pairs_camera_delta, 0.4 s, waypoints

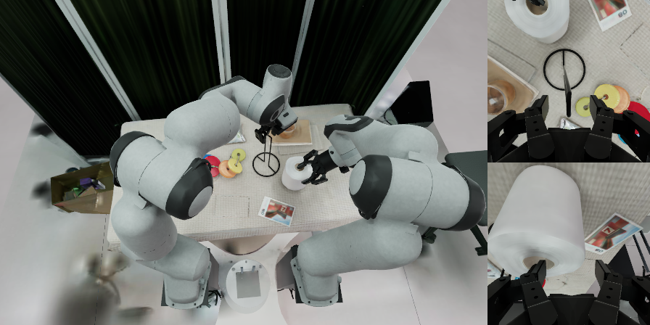R 243 48 1091, -65 45 61, 17 87 -45, 60. L 97 -104 1051, -2 49 87, -76 56 -33, 51. Camera 1130, 0 -46 -89

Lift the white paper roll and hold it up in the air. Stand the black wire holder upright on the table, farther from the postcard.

R: position x=+4 y=+4 z=+15 rotation rx=+0.5 ry=+1.3 rz=-0.9 grip=+1 | L: position x=+1 y=+2 z=+6 rotation rx=+1.4 ry=+0.3 rz=-1.2 grip=+1
